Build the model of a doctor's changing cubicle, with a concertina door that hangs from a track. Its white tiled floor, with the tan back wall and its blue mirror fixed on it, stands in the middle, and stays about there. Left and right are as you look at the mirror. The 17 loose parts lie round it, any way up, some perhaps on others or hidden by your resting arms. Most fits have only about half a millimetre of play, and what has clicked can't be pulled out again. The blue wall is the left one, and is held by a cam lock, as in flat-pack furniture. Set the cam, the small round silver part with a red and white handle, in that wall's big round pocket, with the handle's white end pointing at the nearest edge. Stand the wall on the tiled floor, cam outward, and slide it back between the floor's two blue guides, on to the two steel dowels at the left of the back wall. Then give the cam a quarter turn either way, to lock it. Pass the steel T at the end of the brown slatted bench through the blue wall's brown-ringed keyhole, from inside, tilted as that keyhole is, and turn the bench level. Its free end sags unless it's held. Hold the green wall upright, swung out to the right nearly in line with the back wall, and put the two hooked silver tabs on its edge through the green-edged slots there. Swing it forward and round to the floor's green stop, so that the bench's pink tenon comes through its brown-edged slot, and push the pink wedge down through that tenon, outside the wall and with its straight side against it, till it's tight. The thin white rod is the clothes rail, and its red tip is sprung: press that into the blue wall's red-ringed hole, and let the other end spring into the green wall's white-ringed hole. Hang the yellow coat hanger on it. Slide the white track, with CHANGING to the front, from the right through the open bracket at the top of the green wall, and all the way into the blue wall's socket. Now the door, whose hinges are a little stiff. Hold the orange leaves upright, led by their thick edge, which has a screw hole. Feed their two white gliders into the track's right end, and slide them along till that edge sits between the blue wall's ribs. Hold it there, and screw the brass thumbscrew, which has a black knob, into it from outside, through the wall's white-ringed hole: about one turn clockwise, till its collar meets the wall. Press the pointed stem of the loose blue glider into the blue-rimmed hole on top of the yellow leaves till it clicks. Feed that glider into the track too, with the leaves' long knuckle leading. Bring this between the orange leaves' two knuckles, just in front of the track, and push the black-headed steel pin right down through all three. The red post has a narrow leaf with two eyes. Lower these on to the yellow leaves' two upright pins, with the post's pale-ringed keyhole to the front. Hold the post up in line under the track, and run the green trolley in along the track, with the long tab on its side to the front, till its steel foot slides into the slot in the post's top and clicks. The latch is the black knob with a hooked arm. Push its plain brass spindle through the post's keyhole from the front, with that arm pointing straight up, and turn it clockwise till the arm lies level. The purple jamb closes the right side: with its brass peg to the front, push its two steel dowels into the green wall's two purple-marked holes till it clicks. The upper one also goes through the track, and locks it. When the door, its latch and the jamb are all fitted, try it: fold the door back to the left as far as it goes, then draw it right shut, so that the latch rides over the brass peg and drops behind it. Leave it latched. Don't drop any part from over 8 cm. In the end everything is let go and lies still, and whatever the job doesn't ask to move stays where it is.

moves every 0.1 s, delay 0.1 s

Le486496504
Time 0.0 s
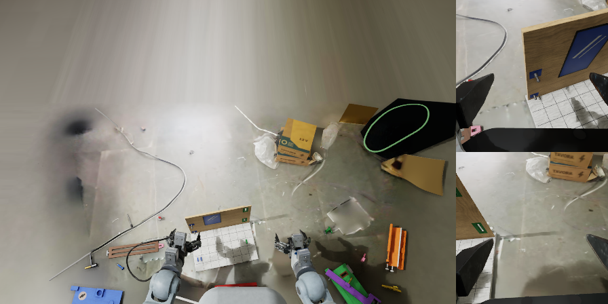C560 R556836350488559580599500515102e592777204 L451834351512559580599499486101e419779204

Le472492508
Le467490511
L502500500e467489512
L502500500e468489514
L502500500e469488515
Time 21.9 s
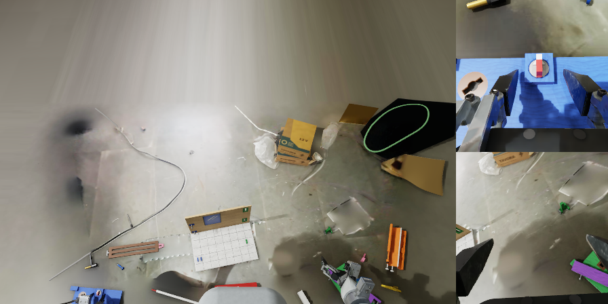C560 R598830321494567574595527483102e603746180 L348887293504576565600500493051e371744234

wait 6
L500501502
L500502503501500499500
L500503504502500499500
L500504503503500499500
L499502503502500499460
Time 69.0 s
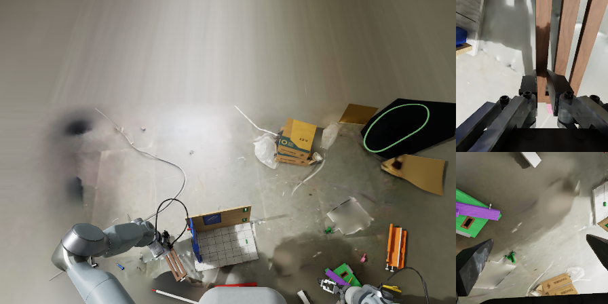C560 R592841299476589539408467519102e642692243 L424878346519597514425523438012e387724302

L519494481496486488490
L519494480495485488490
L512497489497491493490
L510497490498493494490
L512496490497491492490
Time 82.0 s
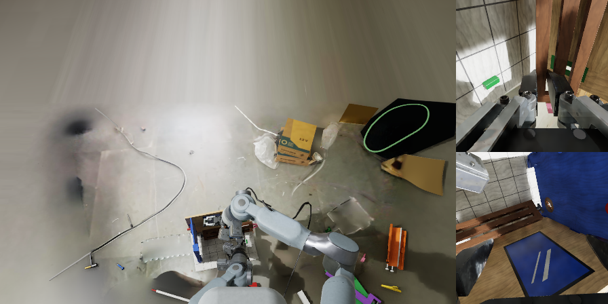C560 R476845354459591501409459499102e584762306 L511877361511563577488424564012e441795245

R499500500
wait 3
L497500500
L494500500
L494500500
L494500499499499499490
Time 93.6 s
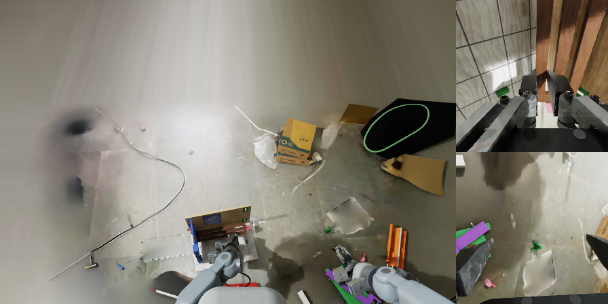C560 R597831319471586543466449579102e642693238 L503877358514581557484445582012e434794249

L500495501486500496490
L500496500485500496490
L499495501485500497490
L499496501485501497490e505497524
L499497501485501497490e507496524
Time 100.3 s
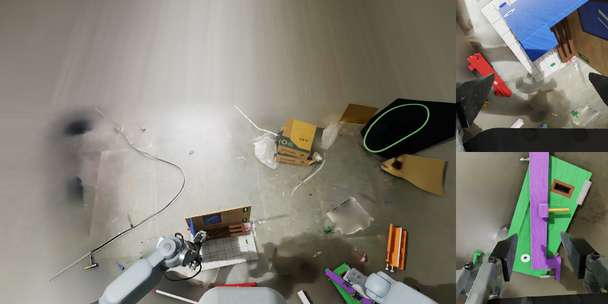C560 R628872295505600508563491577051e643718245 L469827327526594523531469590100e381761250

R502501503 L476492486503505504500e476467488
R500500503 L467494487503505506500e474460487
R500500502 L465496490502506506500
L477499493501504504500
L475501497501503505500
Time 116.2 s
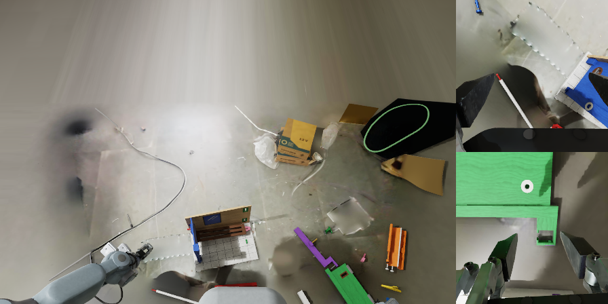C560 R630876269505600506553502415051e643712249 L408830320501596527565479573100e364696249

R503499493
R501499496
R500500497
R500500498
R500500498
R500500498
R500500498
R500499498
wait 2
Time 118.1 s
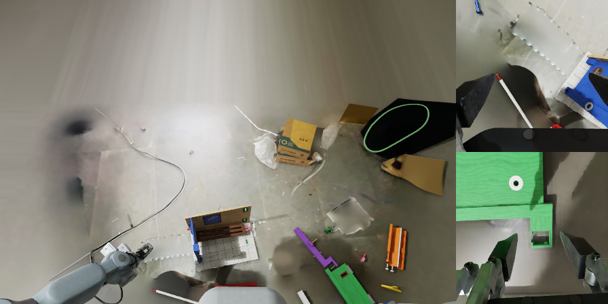C560 R631882266504600502549500413051e642717256 L408830320501596527565479573100e364696249

R503514498498500500500
R503511497e498511501
R502510499e499510497
R501509500
R501508500
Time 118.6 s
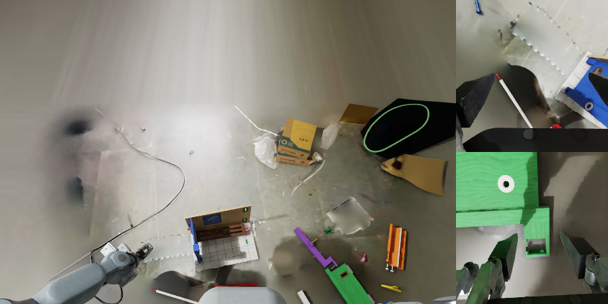C560 R632888265505600500550498413051e641722259 L408830320501596527565479573100e364696249

R500505501
R501506501
R500507501e500507496
R500506501e500506493
R500502500500501500460
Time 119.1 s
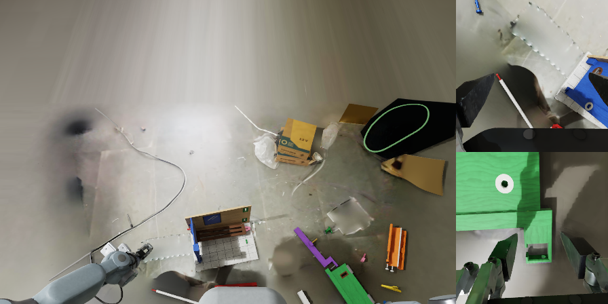C560 R631890265504600501550499413051e640724260 L408830320501596527565479573100e364696249

R502501500500500500460
R501500500500500500460
R500500500500500500469
R500501500500500500469
R501501500500500500469
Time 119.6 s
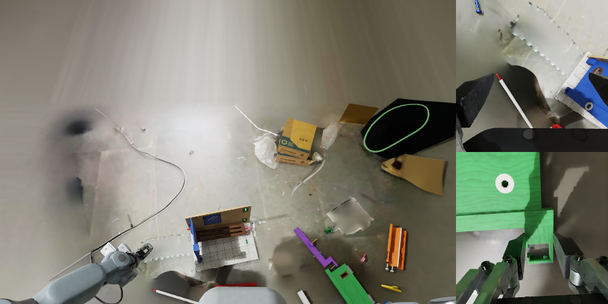C560 R632890265504600501550498413032e641724258 L408830320501596527565479573100e364696249

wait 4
R501491500 L515501499503505498460
R501481500 L530502499506509496460
R499477501 L538504494506510495460
R490483506502496501490 L539504493506510496473
R485487510504492500490 L539503493506511495485
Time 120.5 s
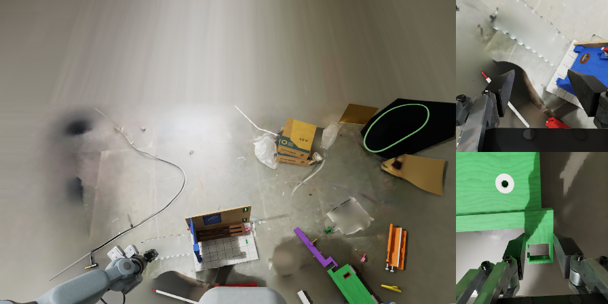C560 R632883265505600501552498414032e642719254 L420831320509593536573470561052e363699249

R484490511504492500490 L538503493506510495493
R483491510504490500490 L536503492506510495500
R481493512505488500490 L539502491507511494500
R481495510504489500490 L532501492506509495500
R482494510504488499490 L532501491506509494500
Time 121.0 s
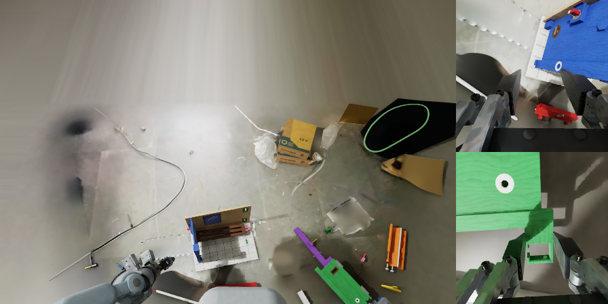C560 R624879271505599509567504426032e642716252 L438832316525587543580456542045e363707246

R480493512505486499490 L536499492508511493500
R481495510504489500490 L529501491506508495500
R482495509504489500490 L528501491507508495500
R480494512505486499490 L533498492509510493500
R482495510504489500490 L525500491506508494500
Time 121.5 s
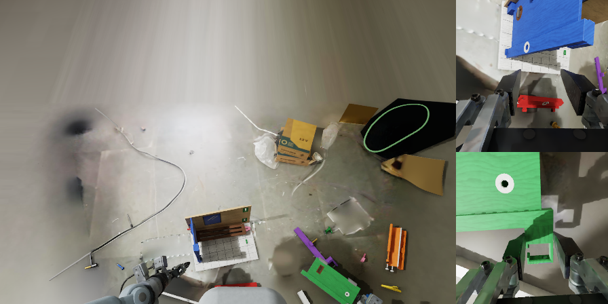C560 R616876277505598519583507445032e642716252 L455831313543575550579442519045e363714243

R481494510504489500490 L524500491506508495500
R480493512505486499490 L530498490509510494500
R481495510504490500490 L526499489506507495500
R482495510504490500490 L524499489506507495500
R480494512505486499490 L530495490509510494500
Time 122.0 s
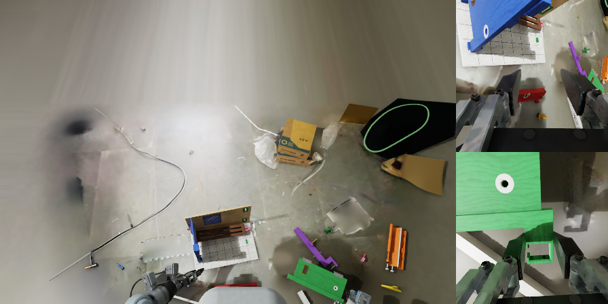C560 R608873282502596526593509463032e642717253 L468829309557564551575433499045e364722239

R482495510504489499490 L524498490506508495500
R480494511505488499490 L510501495502503498500
R476492514506484499490
R471492515507482499490
R472492514507482499490
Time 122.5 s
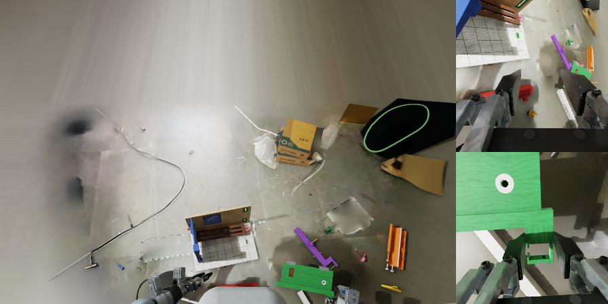C560 R597870289496593536599508491032e642718255 L474829306564558550571430490045e365726237

R472492513507483499490
R473492514507483498490
R472492514507482498490
R473492514508483499490
R474492514508483499490
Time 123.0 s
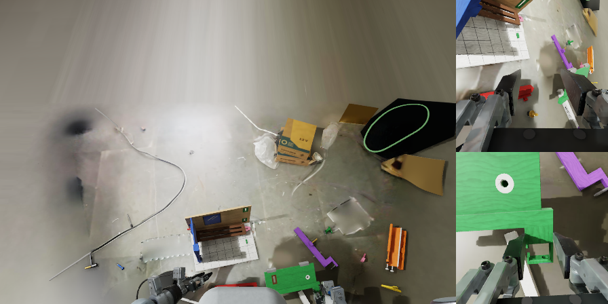C560 R584865297486588546597503524032e641721259 L474829306564558551571430490045e365726237

R474492514508483498490
R474492514508483498490
R473492514508483498490
R485495508504490498490
R486496507504491499490
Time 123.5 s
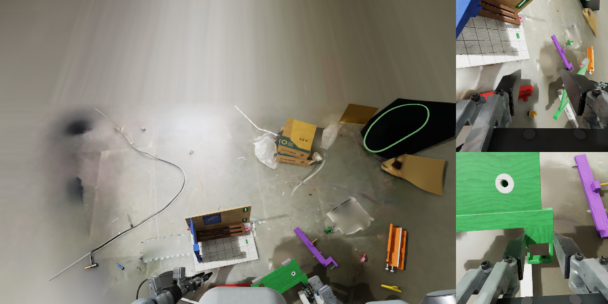C560 R573861303476582552587494549032e640723263 L474829306564558551571431490045e365726237

R484495508506489499490
R484495508505490499490
R493498505503495499490
R493498505502495499490
R492498504503494499490
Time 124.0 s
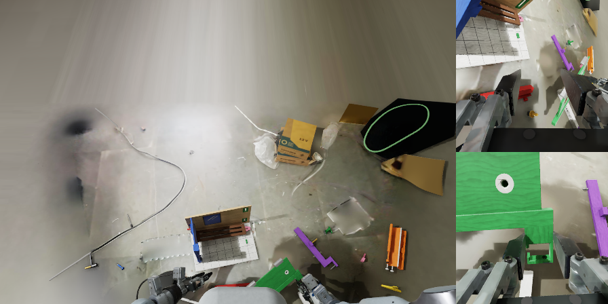C560 R567859306471579554579489560032e639723265 L474829306564558551571431490045e365726237

R492497505503495499490
R493498504502496499490
R493498504502495499490
R492498504502495500490
R493498503502495500490
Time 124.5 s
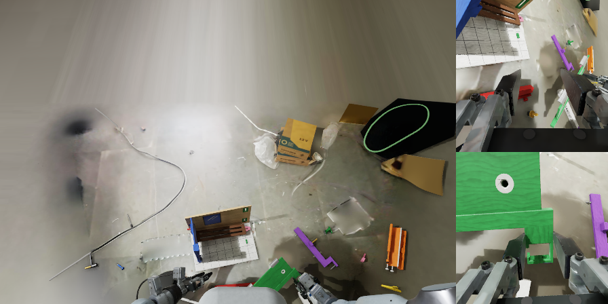C560 R563858308467577554574485566032e639724266 L474829306564558551571431490045e365726237

R496499502502497499490
hold
hold
hold
hold
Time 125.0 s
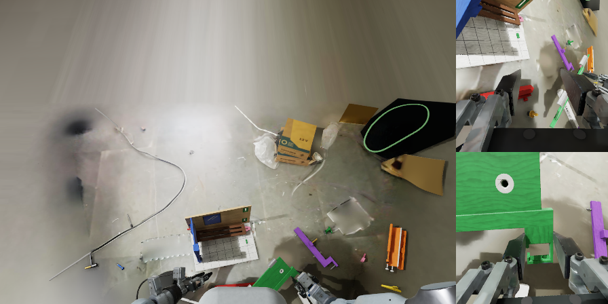C560 R562858309466576555572483568032e638724268 L474829306564558551571431490045e365726237

R489497504503493499490
R479493510507486498490
R474491513509483498490
R475491513509483497490
R476492512509484497490
R475491512509484497490
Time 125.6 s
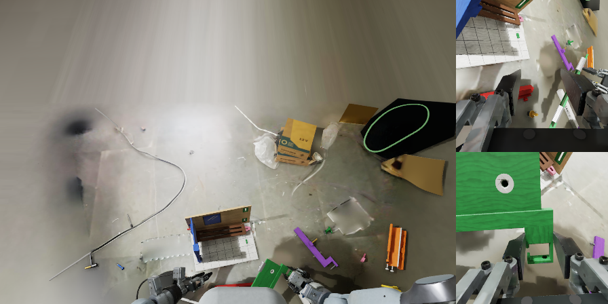C560 R550853314454570554549469582032e636725273 L474829306564558551571431490045e365726237

R475492511509483497490
R475491511509483497490
R476492511509484496490
R475492510509483496490
R474491509509483497490
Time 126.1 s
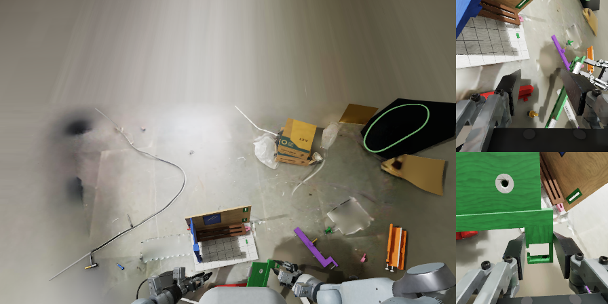C560 R536849318442566549520453586032e633725280 L474829306564558551571431490045e365726237

R475491510509484496490
R474492509509484496490
R473491509509483497490
R474492508509483496490
R475493509510484495490
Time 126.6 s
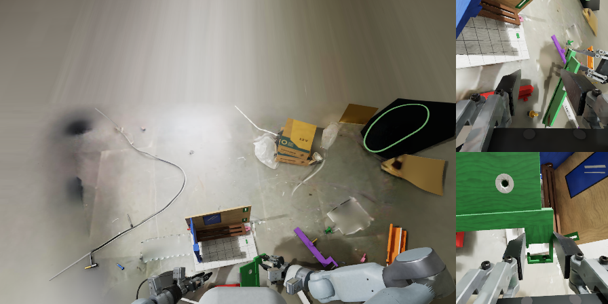C560 R523845322433563540490440579032e628724290 L474829306564558551571431490045e365726237

R474492508510484496490
R475492508509483496490
R475492508509483495490
R474491509510484495490
R474491508510484496490
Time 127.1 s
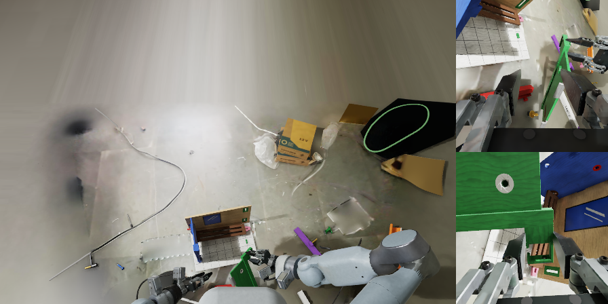C560 R509842325428563529463430561032e619721302 L474829306564558551571431490045e365726237

R474492508510484496490
R474492509510484495490
R474491508510484495490
R474491509511484495490
R474492509511485495490
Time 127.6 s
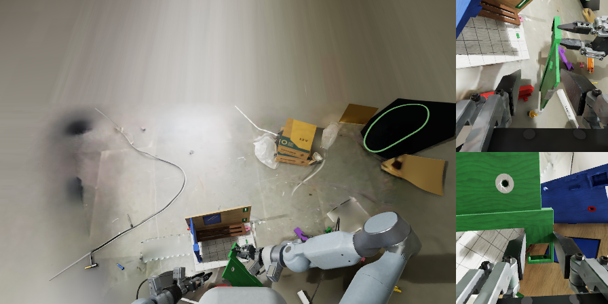C560 R496838327427565518442426534032e608717313 L474829306564558551571431490045e365726237

R475492509510486495490
R479492508508488496490
R482493508507490497490
R490496506504495499490
R491496505503496499490
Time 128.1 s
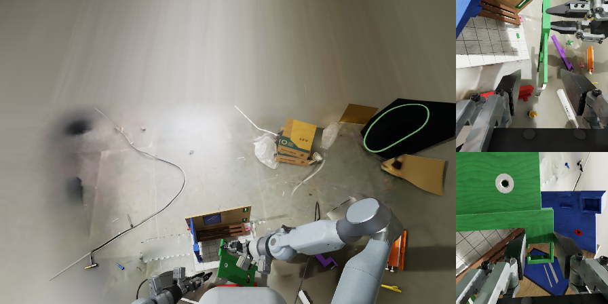C560 R487836329428568513433427513032e597712320 L474829306564558551571431490045e365726237

R492497504504495499490
R490496504504495499490
R492496504503496499490
R492496504503496499490
R492496505503496499490
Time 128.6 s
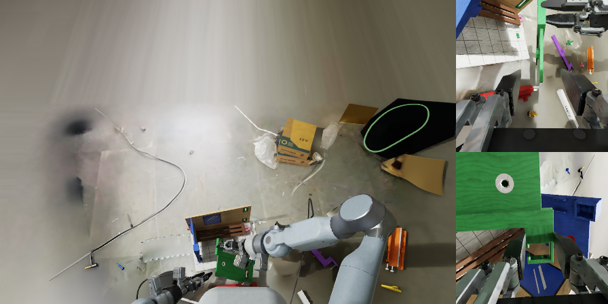C560 R483835330429569511431428504032e593710322 L474829306564558551571431490045e365726237

R492497504503496499490
R494497504502498499490
R497498503
R499498503
R499498502
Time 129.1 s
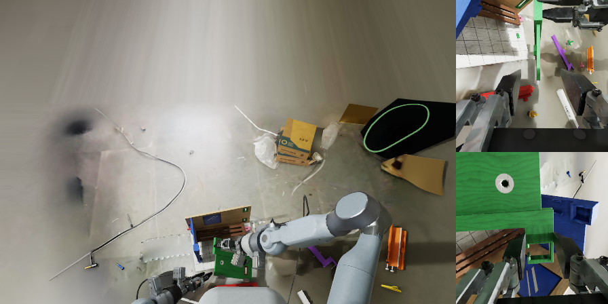C560 R481834331429570510429429499032e591709324 L474829306564558551571431490045e365727236

R499498503
R499499502
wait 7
L506507506500500499479
L512514512501500499479
L509511510501499500486
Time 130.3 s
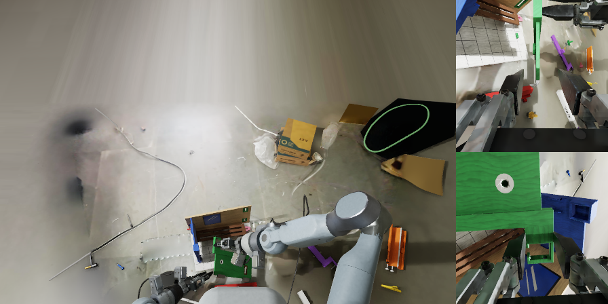C560 R481834331429570510430429500032e591709324 L477831308564557551571430490028e366731235

L507509509
L509509508
L509509508501500499500
L507508507
L505507505
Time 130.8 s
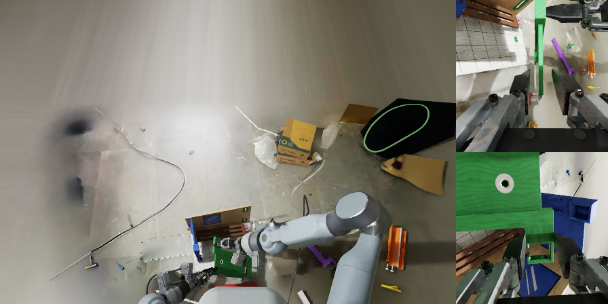C560 R481834331429570510430429499032e591709324 L481835312564556552570430490025e370741232

L505505504
L505505504
L504504502
L503503503
L504504503
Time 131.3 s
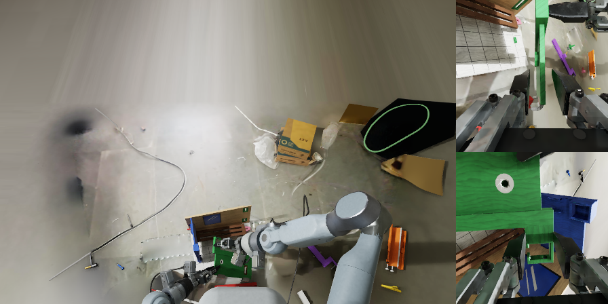C560 R481834331429570510430429500032e590709324 L483837314564556552570430490025e372746232

L503503502
L501502500499500500475
L500501499499500500475
L500500500500500500485
hold
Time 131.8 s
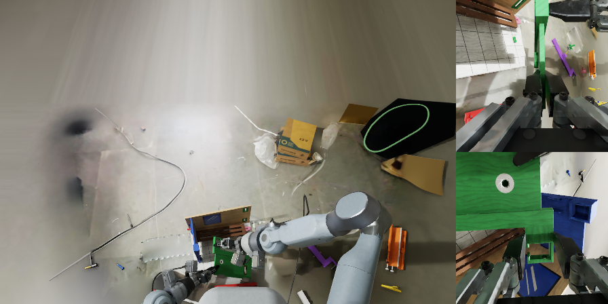C560 R481834331429570510429429499032e590709324 L484838314564556552570429490005e373747232

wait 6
R501500500500500500521
R501500500500500500521
R500500500500500500519
R500500499500500500506 L503498500
L503498500
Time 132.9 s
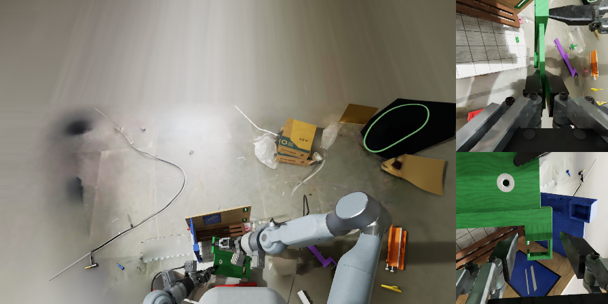C560 R481834331429570510429429499051e591708323 L483839315563557552571430490005e373747232

L502498499
L502498500
L502498500
L502498500
L502498500
L502498499
L502498499
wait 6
R510491499
R520481498
R525476498
R523476496
